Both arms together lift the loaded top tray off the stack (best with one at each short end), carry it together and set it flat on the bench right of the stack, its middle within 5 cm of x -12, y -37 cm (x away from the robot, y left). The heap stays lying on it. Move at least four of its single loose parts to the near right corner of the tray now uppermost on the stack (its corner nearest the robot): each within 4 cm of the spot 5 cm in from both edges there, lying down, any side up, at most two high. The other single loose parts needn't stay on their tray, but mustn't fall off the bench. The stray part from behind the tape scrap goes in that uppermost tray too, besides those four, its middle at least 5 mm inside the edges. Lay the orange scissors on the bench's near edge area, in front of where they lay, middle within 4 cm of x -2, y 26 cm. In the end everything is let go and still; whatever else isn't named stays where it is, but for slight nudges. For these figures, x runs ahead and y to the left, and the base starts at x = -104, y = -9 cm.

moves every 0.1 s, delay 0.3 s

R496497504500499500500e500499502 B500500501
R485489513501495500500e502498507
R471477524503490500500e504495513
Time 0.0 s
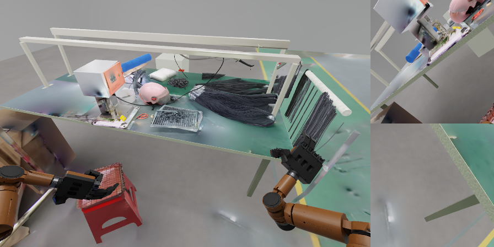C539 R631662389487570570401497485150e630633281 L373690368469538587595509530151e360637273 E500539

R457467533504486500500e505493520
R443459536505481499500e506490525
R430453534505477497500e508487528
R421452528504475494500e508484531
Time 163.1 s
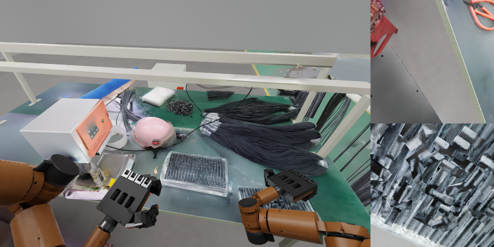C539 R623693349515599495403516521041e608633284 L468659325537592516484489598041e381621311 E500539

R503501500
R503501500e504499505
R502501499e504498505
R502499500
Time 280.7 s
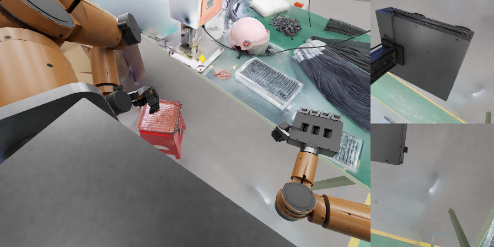C562 R609649318512599507409513461041e637612230 L463681366553565445477573564016e425595391 E535562

L493503505498497500500e507496502
L490506506497497501500e508495502
L490506505496498501500
L489506506496498500500
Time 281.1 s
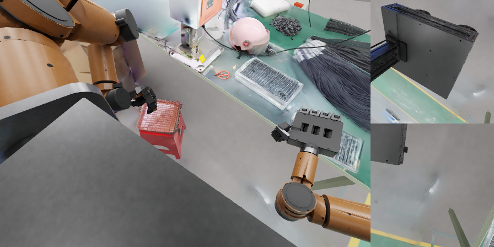C562 R609649318512599507409513461041e637612230 L459684369555561444474577558016e423592394 E535562

L489506507497498501500
L489506507497497501500e503495503
L490506506496497500500e505495502
L493504504
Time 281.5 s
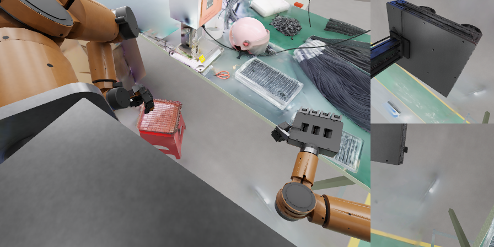C562 R609649318512599507409513461041e637612230 L454687371557558442471580552016e423589395 E535562

L492504505498498501500
L490506505497497501500
L489506506497497501500
L489506506496497501500e503495503
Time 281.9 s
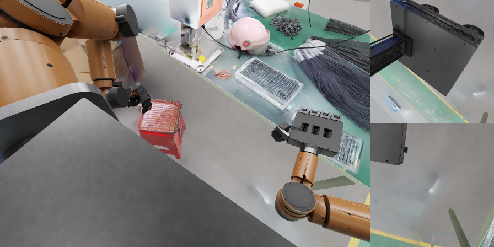C562 R609649318512599507409513461041e637612230 L450689373559556441469582547016e423587396 E535562

L490506507496498500500e504495502
L490506506497498500500
L489506506497497501500
L491505505497498501500
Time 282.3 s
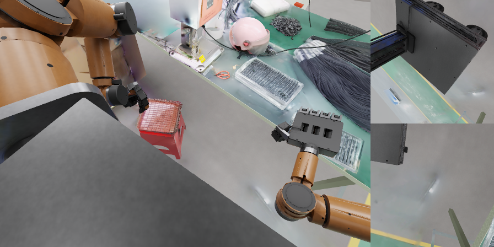C562 R609649318512599507409513461041e637612230 L446692376561553441466585541016e422585398 E535562

L491505505497498500500
L489506505497498501500
L488506506497498501500e501497501
L490506506497497500500e502498501
